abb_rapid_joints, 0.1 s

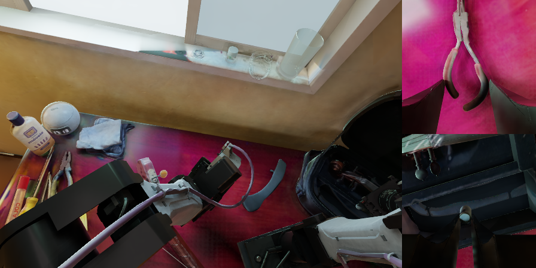R joints -87 79 26 -5 -8 -13, 30 -543 127, 17 -52 -84, -95 -31 0, 13. L joints -68 133 71 6 -12 -9, 209 -144 32, 40 -42 -82, -80 -59 -9, 57. Camera 57 5 686, 43 -26 -87, -28 -95 15
T_ROB_R: MoveAbsJ [-87.1,78.8,26.0,-5.2,-8.4,-12.5], vmax, fine, tool0;
T_ROB_R: g_MoveTo 13.2;
T_ROB_L: MoveAbsJ [-67.6,133.2,70.8,6.0,-11.9,-8.8], vmax, fine, tool0;
T_ROB_L: g_MoveTo 56.7;

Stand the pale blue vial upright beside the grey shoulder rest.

T_ROB_R: MoveAbsJ [-69.0,71.7,22.6,-5.6,-0.6,4.6], vmax, fine, tool0;
T_ROB_R: g_MoveTo 0.0;
T_ROB_L: MoveAbsJ [-64.1,120.8,68.4,5.1,-11.0,-10.0], vmax, fine, tool0;
T_ROB_L: g_MoveTo 45.6;
